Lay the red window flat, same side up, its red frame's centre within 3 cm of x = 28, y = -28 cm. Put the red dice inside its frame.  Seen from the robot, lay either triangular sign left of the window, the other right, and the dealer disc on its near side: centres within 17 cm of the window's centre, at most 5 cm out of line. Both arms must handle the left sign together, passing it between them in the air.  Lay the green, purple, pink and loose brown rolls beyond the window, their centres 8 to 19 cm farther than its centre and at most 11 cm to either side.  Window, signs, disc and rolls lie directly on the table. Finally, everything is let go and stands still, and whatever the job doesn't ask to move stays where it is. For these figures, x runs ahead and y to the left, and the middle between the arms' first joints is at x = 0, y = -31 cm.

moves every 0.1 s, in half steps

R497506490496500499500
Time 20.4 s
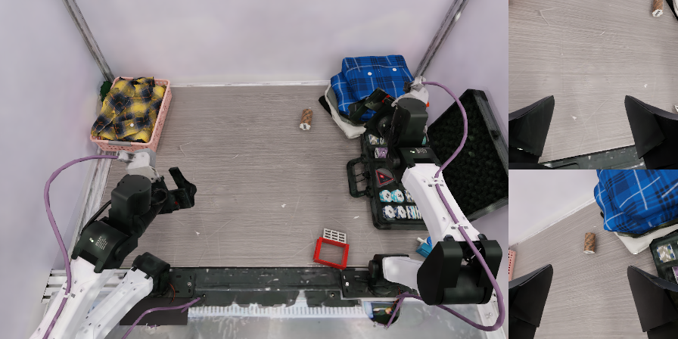C560 R573678394495532595585551488089 L447685341519547586595469496089

R492512481494500498500
R482530451484498495500
R472542427475498494500
R459560392463496490460
R455574369454498485460
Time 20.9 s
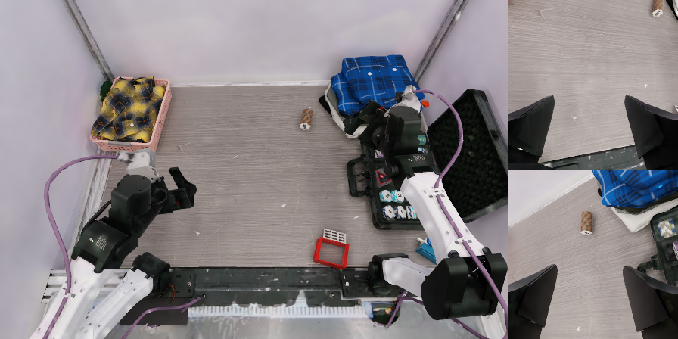C560 R567684384492543590587547485064 L447685341519547586595469496089

R452600347442500481463
R454618331434502478490
R460628320428504476493
R466632315425506474500
R474626318429510472500
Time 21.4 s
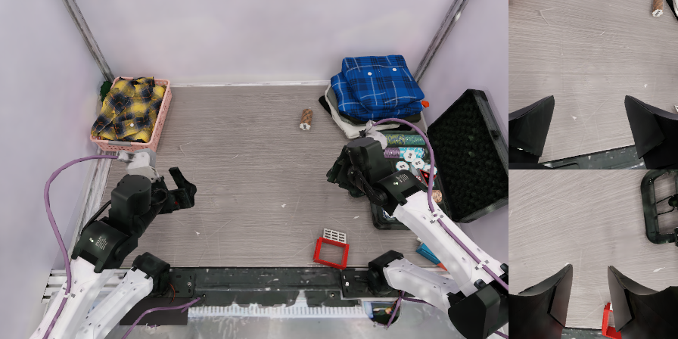C560 R551702353490573567593531481040 L447685341519547586595469496089

R480620323432512471500
R487610338437514471500
R492598354443516472500
R497580378454516475500
R499566394461516478500
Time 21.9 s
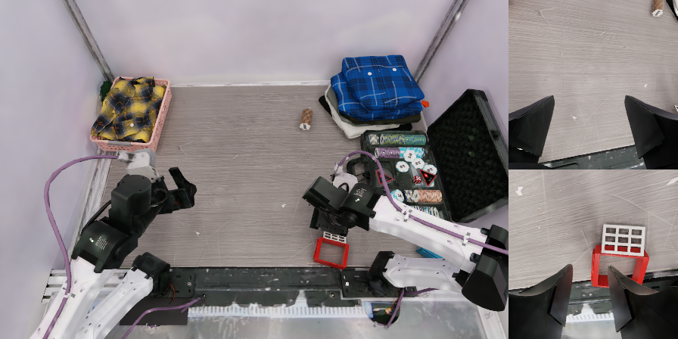C560 R543720325501593537597509476040 L447685341519547586595469496089

R499548417470514483500
R501538431475512486500
R506526452480510490500
R512518464484508491500
R515510476489506492500
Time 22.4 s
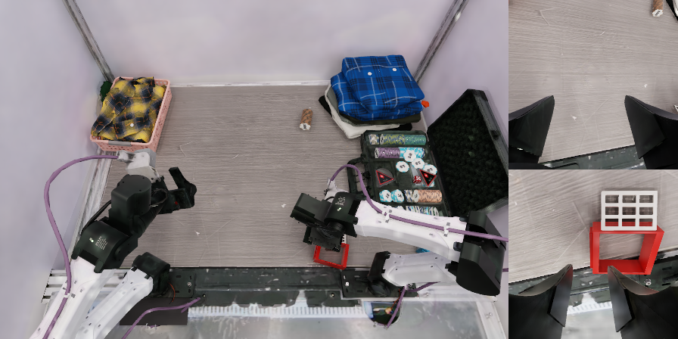C560 R540726316504596526596503471040 L447685341519547586595469496089

R517508480493504490500
R519506484494502491500
R519506484496500489500
R521506486496500489500
R521506486496500489500
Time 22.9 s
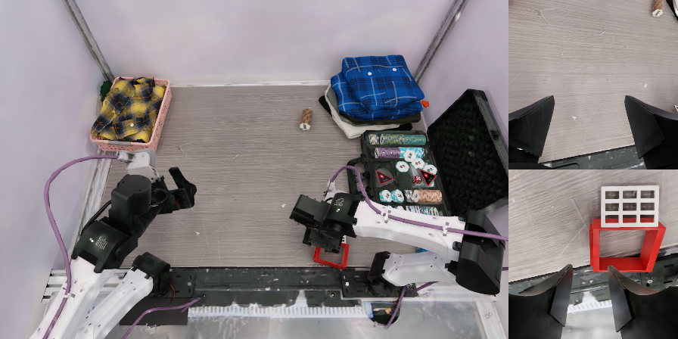C560 R540726315505597525596503471040 L447685341519547586595469496089

R521506488494500491500
R516504492496500492500
R510502497
hold
hold
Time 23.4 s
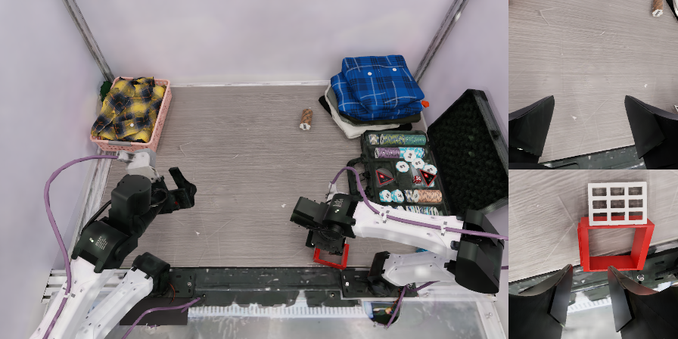C560 R543727314509597523596498471040 L447685341519547586595469496089

hold
R498498503
R498498503
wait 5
R496498505
R494498511
R492500514502496501500
R490502520500494503500
R487508518502494504500
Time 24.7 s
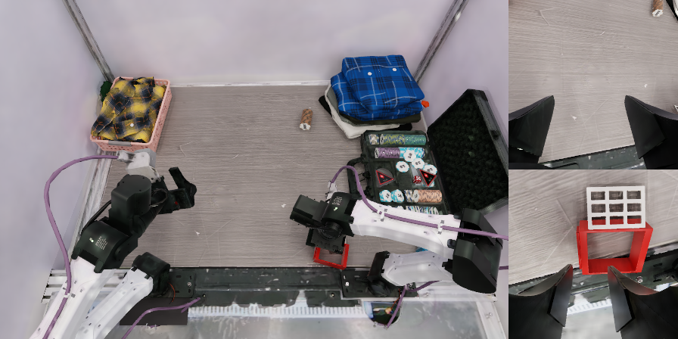C560 R543728315510597523596496471040 L447685341519547586595469496089

R486514515502494504500
R487522508502496504500
R491528506
R496532502
R495530504
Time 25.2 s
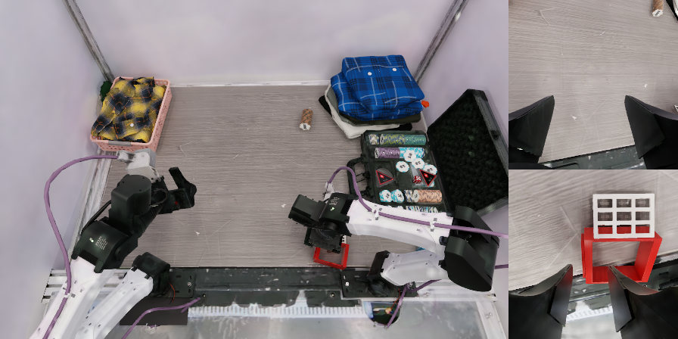C560 R542731316510597523596497472040 L447685341519547586595469496089

R493524502
R493520502
R495514504
R496510502
R497508500
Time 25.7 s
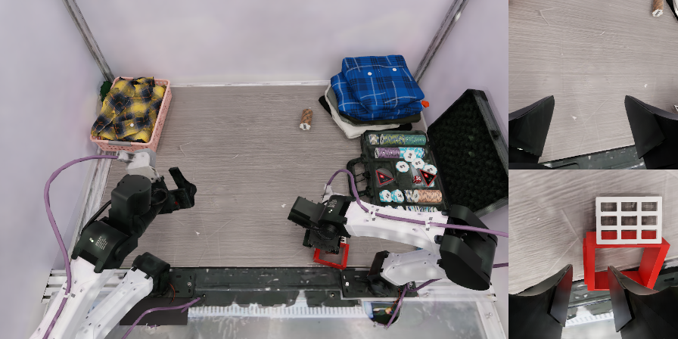C560 R542733316509597524596498472040 L447685341519547586595469496089

R499506502
R500506500
R500506500
R500506500
hold
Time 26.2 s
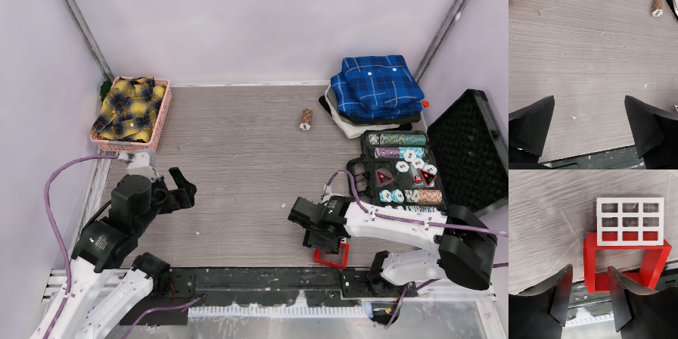C560 R542734316508597524596498473040 L447685341519547586595469496089

hold
hold
hold
hold
R501500498500500500466
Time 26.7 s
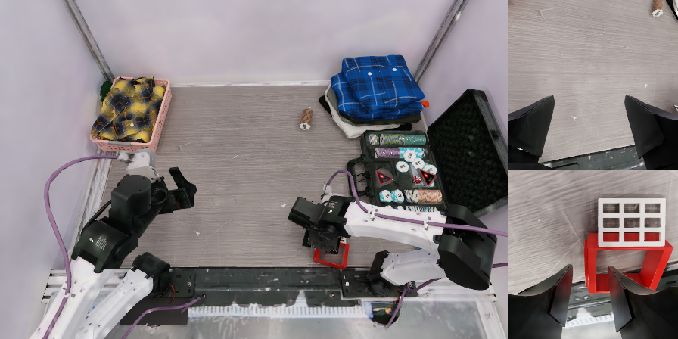C560 R541734316508597524596499473035 L447685341519547586595469496089

R501500498500500500466
R501500498500500500477
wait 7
R500490500
R500482500
R500464500
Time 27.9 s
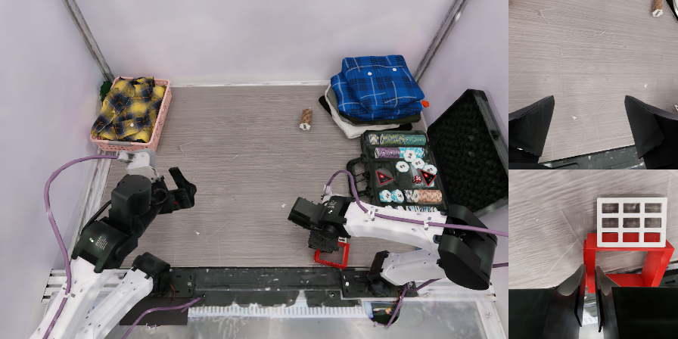C560 R542734316509597523596498473009 L447685341519547586595469496089

R499446502
R484434511500488503500
R474432518502478504500
R460448530500456500500
R450464540500438497500
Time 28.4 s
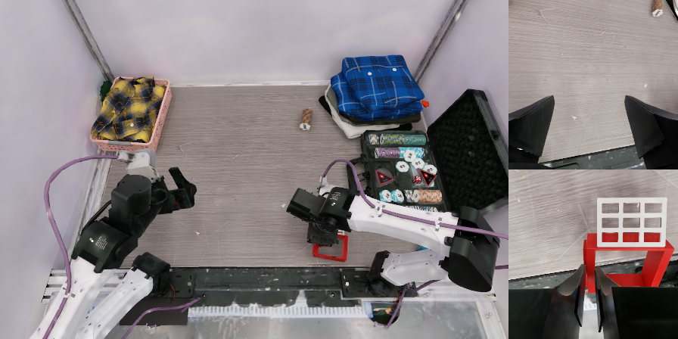C560 R539725318505597524599499483009 L447685341519547586595469496089

R429480555500416497500
R414488565500398500500
R394488578501382506500
R381488586503372510500
R376488589504366511500
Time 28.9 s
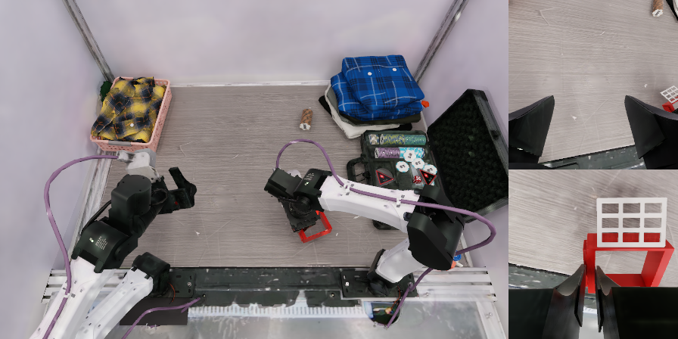C560 R525726329495598519591496541009 L447685341519547586595469496089

R376488589504364511500
R381486586504368511500
R386486582504372511500
R400488570503384510500
R412488561501394508500
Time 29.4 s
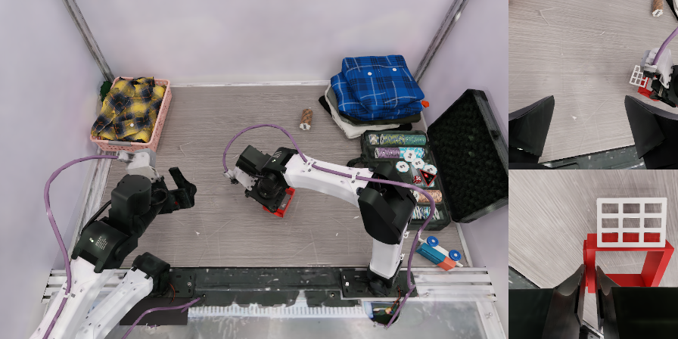C560 R506726344482598509542499591009 L447685341519547586595469496089

R431490546500412507500
R442492537498424506500
R459500524498444506500
R467506518498456506500
R476516509498472506500
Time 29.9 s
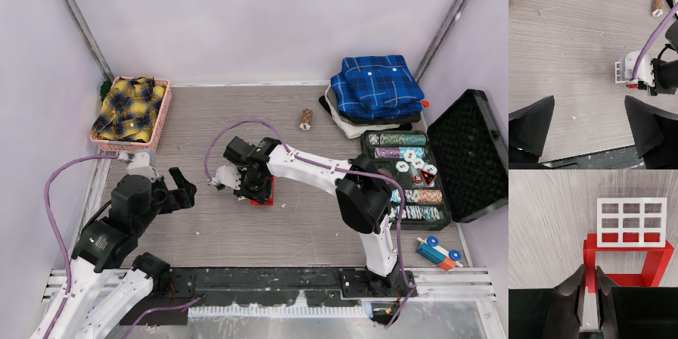C560 R499728350480598500505501600009 L447685341519547586595469496089

R480522507498482506500
R478524509500490507500
R478530509501494508500
R481532506500496507500
R484532505500496507500
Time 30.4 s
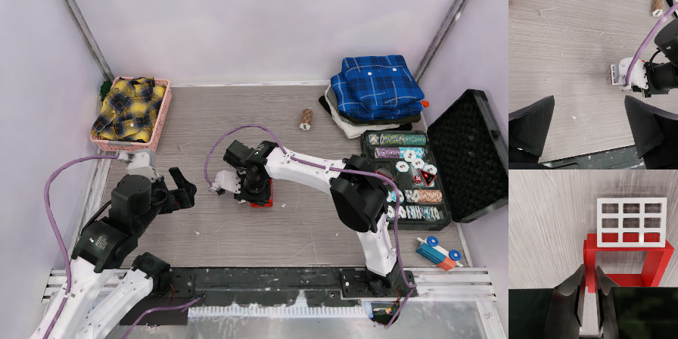C560 R498732350480598499500501600009 L447685341519547586595469496089

R481524506500498507500
R481516506500498507500
R481510506500498507500
R482508504500498507500
R485506504500498507500
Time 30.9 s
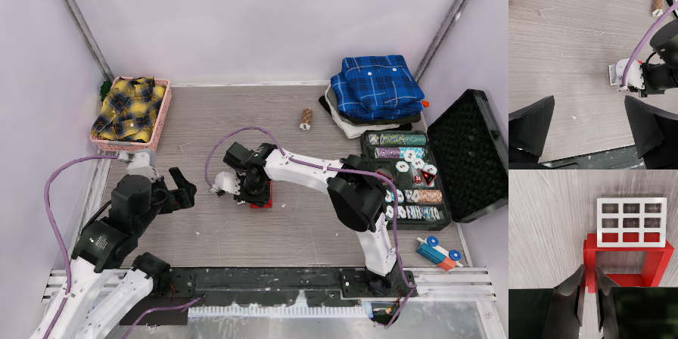C560 R498734350480598499500501600009 L447685341519547586595469496089

R486506502498498506500
R486504502498498506500
R486504502498498506500
R489504502
R490504503
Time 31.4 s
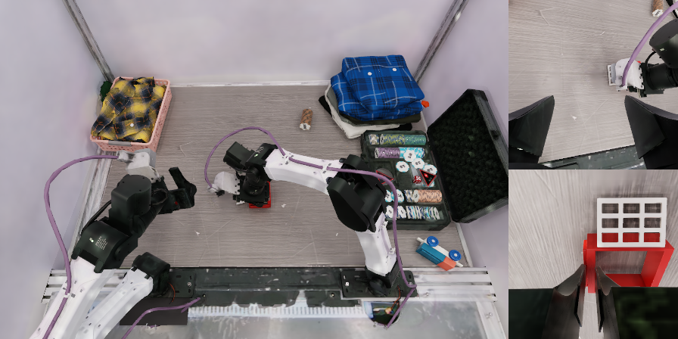C560 R497734350478597499500501600009 L447685341519547586595469496089

R493502502
R494502501
R494502501
R496502502
R496502502
hold
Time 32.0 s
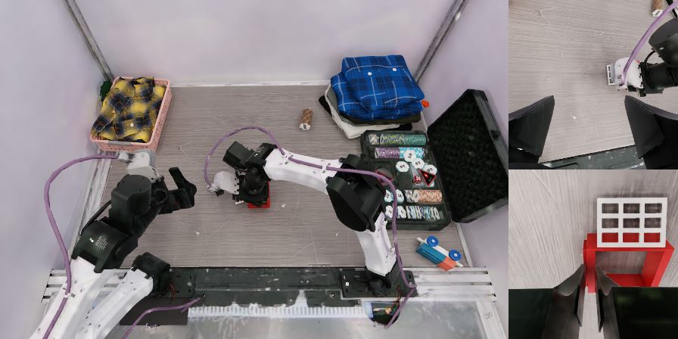C560 R496735351477597498499502600009 L447685341519547586595469496089

hold
hold
hold
R502502501500500500522
R502502501500500500522
R503498500500500500518
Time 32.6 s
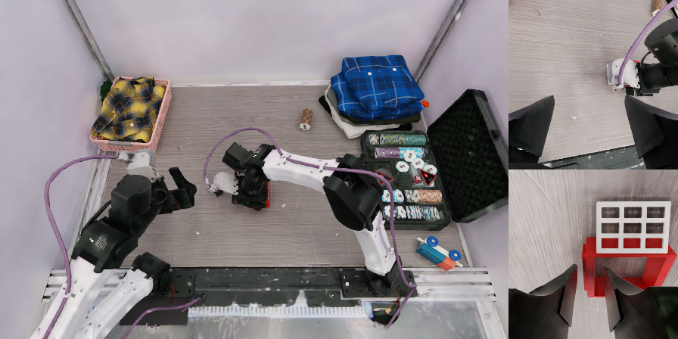C560 R496737351477597498499502600030 L447685341519547586595469496089

R504488498
R504484498
R504486498
R504486498
R504484498
R504484498
R504466498
R504454498
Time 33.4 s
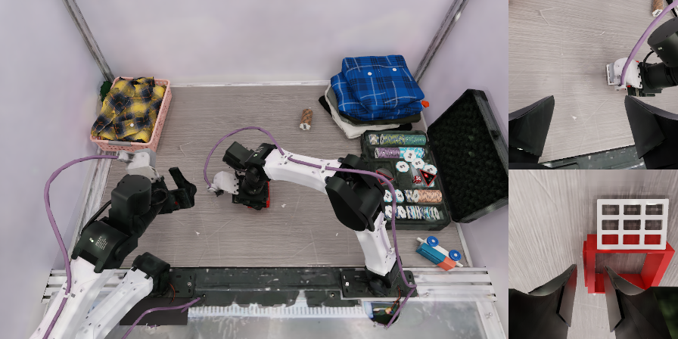C560 R496734350477597498499502600030 L447685341519547586595469496089

R501432498
R496414502
R502412504
R516420502500502500500
R556446505495508496500
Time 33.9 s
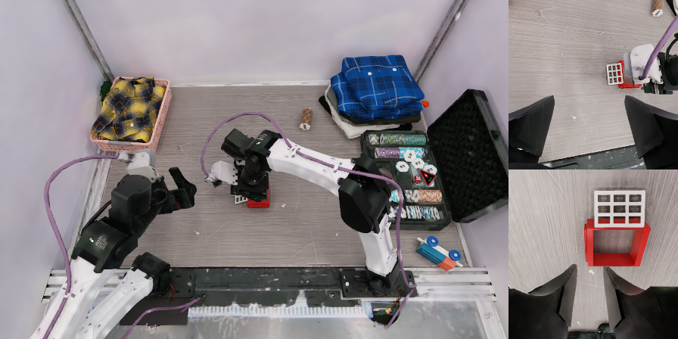C560 R496720351475597499499501600030 L447685341519547586595469496089

R588468513491514496500
R632484524488522496500
R665498526485526496500
R693506529482530497540
R703506532482530497540
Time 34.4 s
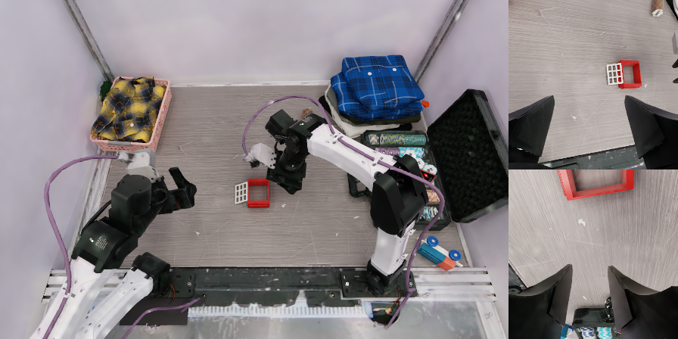C560 R525716357476597498518507598055 L447685341519547586595469496089

R709506534481528498535
R712508531478526499508
R704510525477524500505
R694512518477520500500
R670512513477516500500
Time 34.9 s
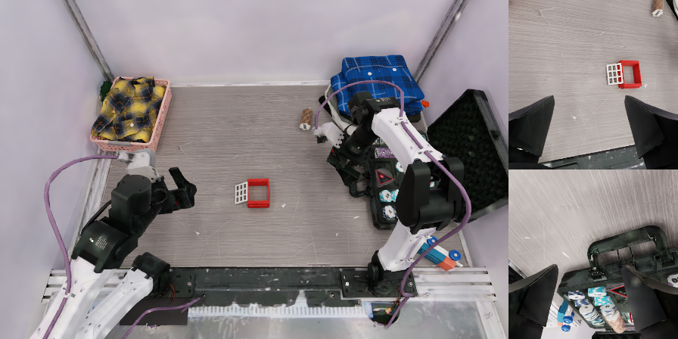C560 R569715366475597497544514589076 L447685341519547586595469496089

R650510517479512502500
R617512517480508503500
R597514510480506503500
R566512502482502504500
R544512498483500502500
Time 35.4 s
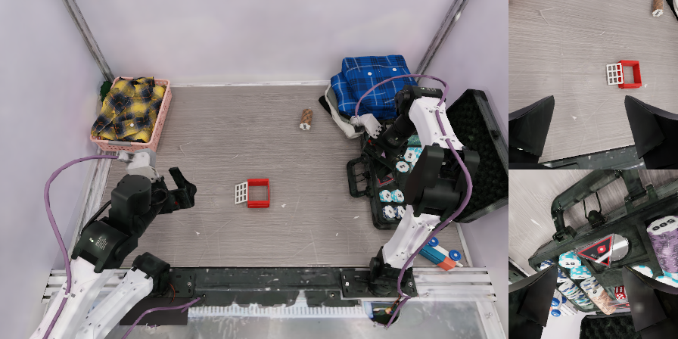C560 R591715370473596495553519583076 L447685341519547586595469496089

R522514494486498502500
R508514493486496502500
R502514494487498500500
R501514496489498502500
R502516497489498502500
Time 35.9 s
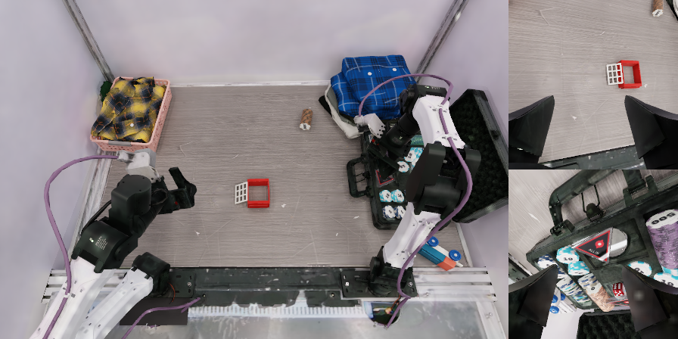C560 R593715370473596493552521583076 L447685341519547586595469496089

R502516497489498502500
R501514496490498500500
R501508496493500500500
hold
R503498500
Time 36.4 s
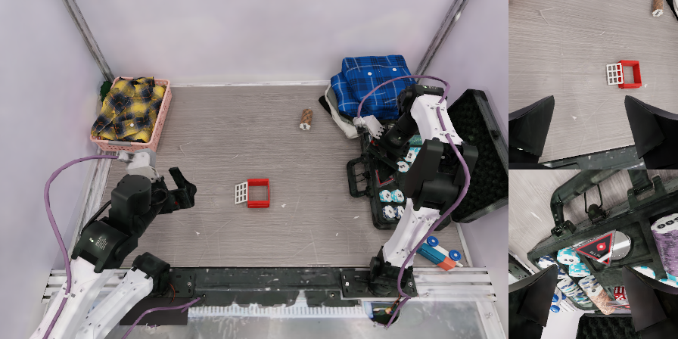C560 R593716369472595488551525582076 L447685341519547586595469496089

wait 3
R503506500
R501510498501502498500
R498520496
R498532493503502500500
R496542492
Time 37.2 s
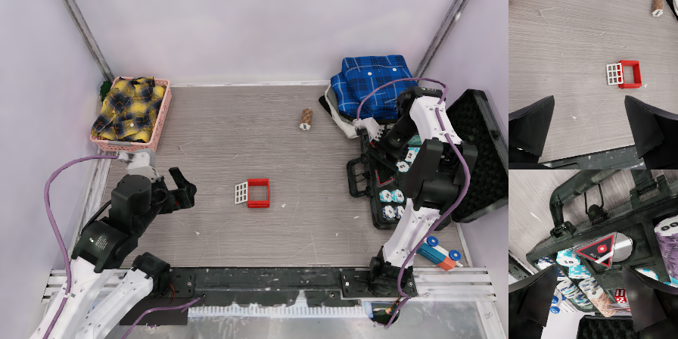C560 R593719368472595487551527582076 L447685341519547586595469496089

R495542494506502499500
R496536499508502499500
R496532502508504499500
R495522504510502500500
R495514506510502500500
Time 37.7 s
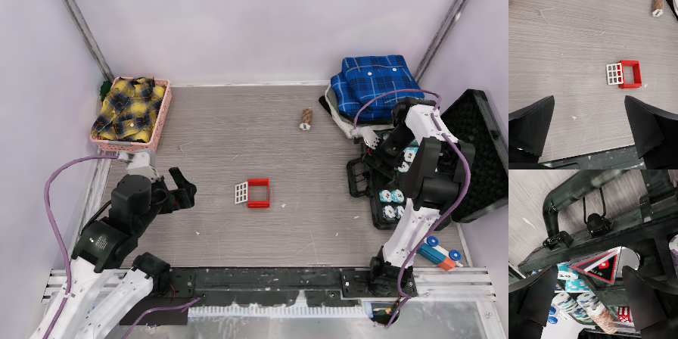C560 R592727367472595486551527582076 L447685341519547586595469496089

R495506504508502499500
R495500504508502499500
R495500504508502499500
R495500504508502499500
R495500504507502500500
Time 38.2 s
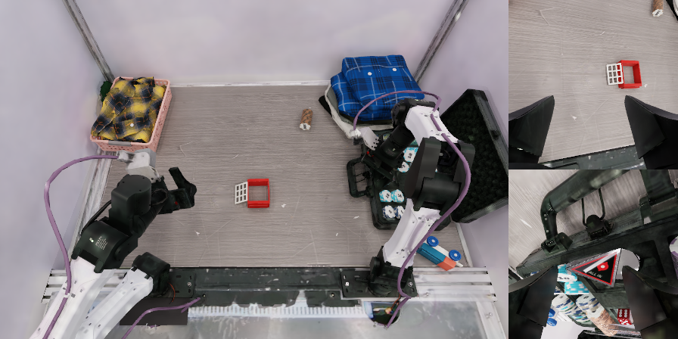C560 R592727367472595487551527582076 L447685341519547586595469496089

R495500504507502500500
R495500504506502499500
R495498504
R495498504
R496498502
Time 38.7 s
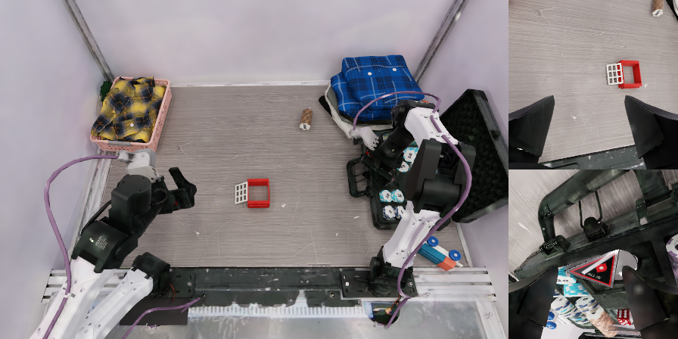C560 R592727367472596490552524582076 L447685341519547586595469496089

hold
hold
hold
R500498497
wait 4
R500498497499500502472
R500498497499500502472
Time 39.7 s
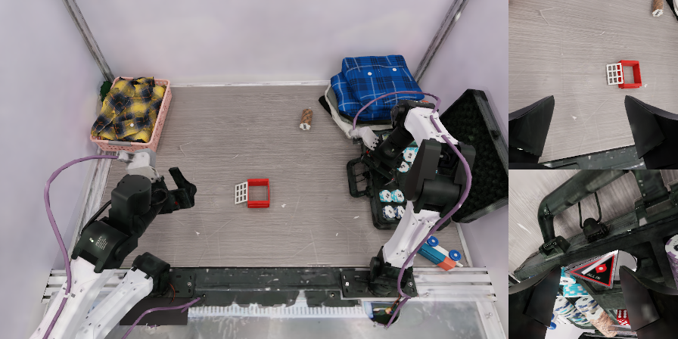C560 R592727367473596490552523582065 L447685341519547586595469496089

R500498497499500502480
R500500497499500502489
R498500499499500502489
R498500499499500502489
hold
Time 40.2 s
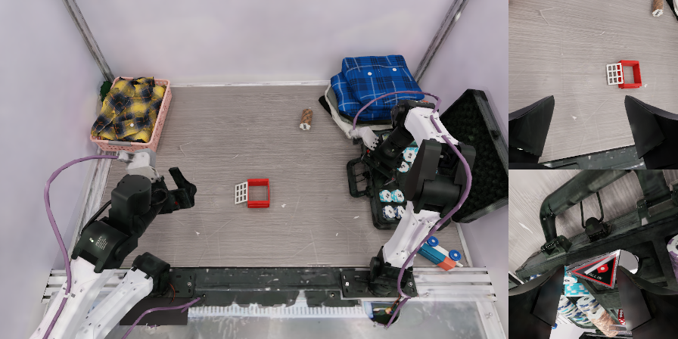C560 R592727367472595490552524582060 L447685341519547586595469496089

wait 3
R502490501
R502480501
R500458503
R500438503
R492430501503498500490
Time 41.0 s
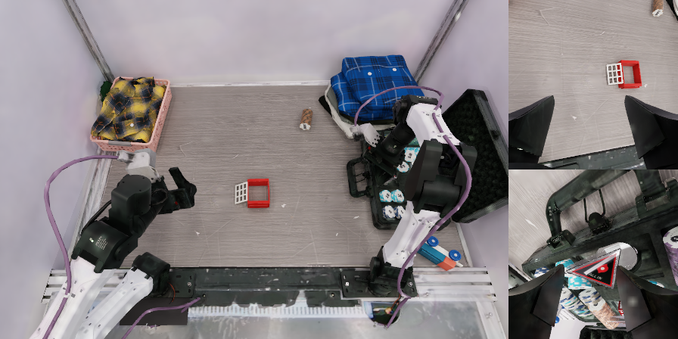C560 R592722368472595489552525582060 L447685341519547586595469496089

R482432497503496500490
R444452485505486496490
R408470483508478496490
R362494477512466494490
R338514473515462494490
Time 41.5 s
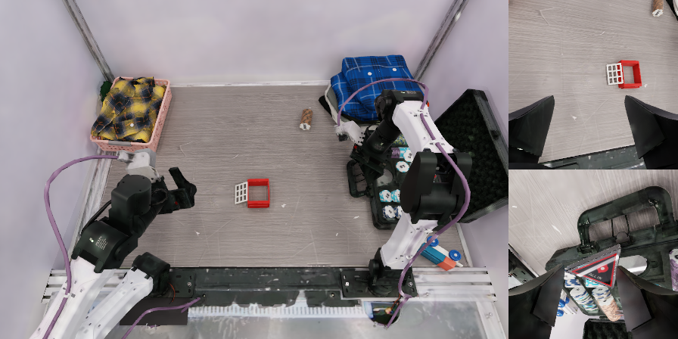C560 R576715364474596488539522590060 L447685341519547586595469496089

R326528479519460492490
R321532489523462492490
R330532497526466492490
R342532501526470492490
R368538509524478491490
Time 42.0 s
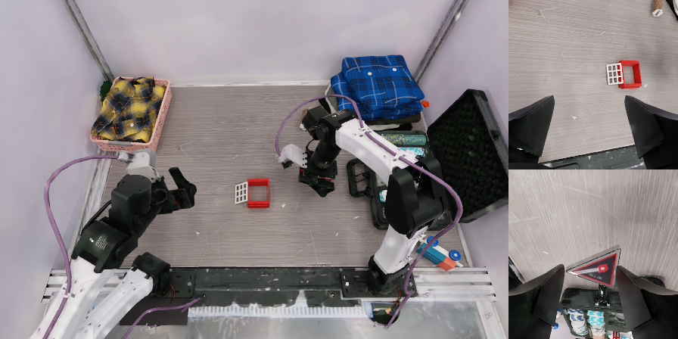C560 R541719356479597489507513599060 L447685341519547586595469496089

R389550512522482491490
R422560521519490492490
R442562527518496493490
R467562528516502495490
R484568525512504494490
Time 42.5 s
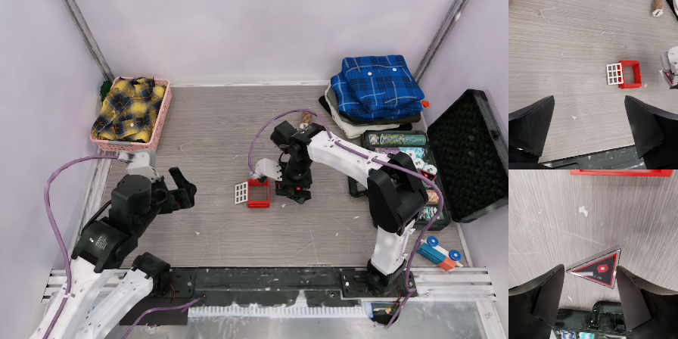C560 R527727355482598492498508600060 L447685341519547586595469496089

R494568521509504494490
R496564522511504496490
R496554522511504496490
R496546522510504497490
R494534521510504497490
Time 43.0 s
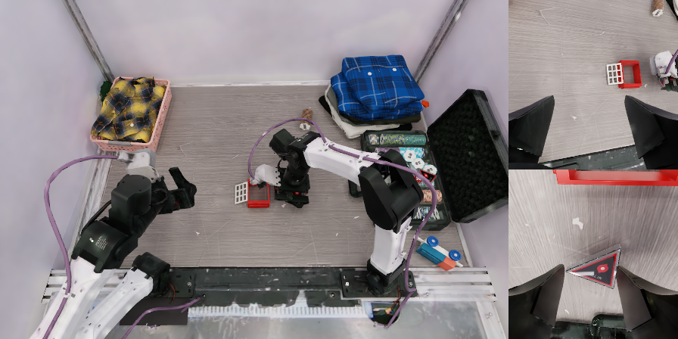C560 R527735355482598493498507600060 L447685341519547586595469496089

R497528518508502496490
R499524514506502495490
R499522514506502495490
R500522513506502495490
R500520513506502495490
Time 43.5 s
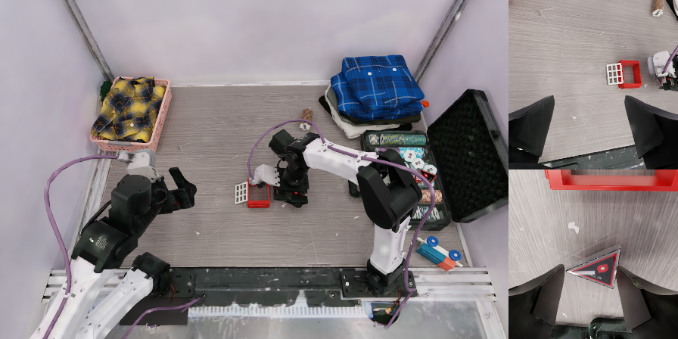C560 R527736356482598494498505600060 L447685341519547586595469496089

R502518511506502495490
R502512507504502495490
R502504504
hold
hold
